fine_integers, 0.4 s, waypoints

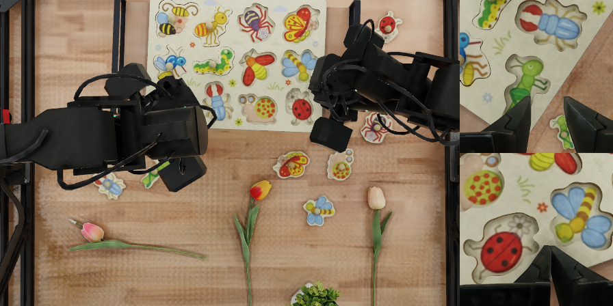R 119 -128 164, 19 52 -83, 94 -34 1, 0. L 61 104 193, 20 -24 -95, -85 -52 -5, 26. Camera 3 5 871, 1 1 -100, 0 -100 -1
11901,-12837,16434,-22359,-15676,-6787,0,6080,10404,19344,26139,-14741,4468,2580

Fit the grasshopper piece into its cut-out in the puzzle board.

11900,-12840,16423,-22365,-15682,-6775,0,-3003,17536,8444,27408,-12410,3570,2641
